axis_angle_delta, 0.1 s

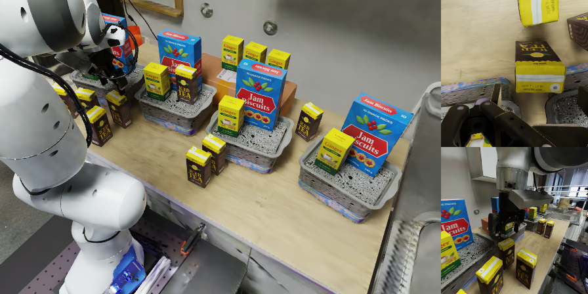R 379 324 159, 11 -1 -99, 9 100 0, 85. Camera -161 -398 790, 59 34 -73, 52 -85 2

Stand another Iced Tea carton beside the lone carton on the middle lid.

position: 0.3 0.5 -0.6; rotation: -0.13 -0.89 -0.44 2.0; gripper: 8.5
